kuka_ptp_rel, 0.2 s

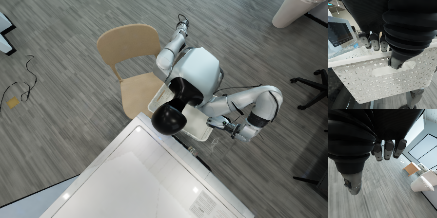R joints 10 -5 -15 69 13 -3 -5, -460 -268 657, -21 35 -91, 78 63 6, 86, tips -17 -67 134, -18 -176 117, 3 -98 80, 17 -99 74, 32 -101 70. L joints 78 31 94 -44 93 -28 80, 1 206 709, 0 1 -100, -7 -100 -1, 2, tips -4 95 129, -6 110 124, 4 95 83, 18 96 80, 32 99 76. Camera 223 48 1355, -19 -15 -97, -58 82 -2

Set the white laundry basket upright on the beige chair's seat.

L: PTP_REL {A1 -5.09, A2 5.03, A3 -7.29, A4 -3.06, A5 0.81, A6 0.14, A7 -6.76}
L: GRIP(0.0)
